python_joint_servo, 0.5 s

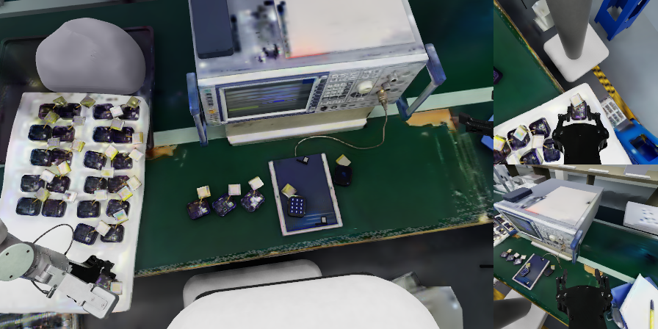R joints -21 41 54 -119 10 57 73, 362 -424 273, 74 32 -59, 42 -91 3, 70. L joints -98 93 130 -116 2 -15 -65, 192 322 25, -20 -28 -94, -82 57 0, 39. Camera 117 28 861, 33 -5 -94, -15 -99 0
right.servo_j([-0.365, 0.718, 0.934, -2.083, 0.170, 0.987, 1.266])
right.gripper.move(0.070)
left.servo_j([-1.712, 1.621, 2.276, -2.031, 0.026, -0.260, -1.135])
left.gripper.move(0.039)

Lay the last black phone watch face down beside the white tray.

left.servo_j([-1.756, 1.657, 2.216, -2.076, -0.037, -0.218, -1.244])
left.gripper.move(0.028)
